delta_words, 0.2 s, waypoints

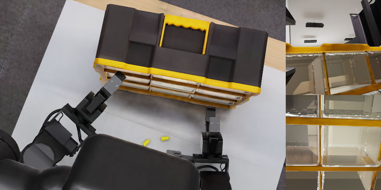R 190 1106 146, 2 -34 94, -7 -94 -34, 103. L -57 949 196, 69 -29 66, 6 93 35, 66. Camera 1248, 0 99 16, 100 0 0

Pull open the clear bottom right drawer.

R right 1 tipaway 0 open 1 L right 4 down 2 near 4 tipaway 4 tipright 1 close 1
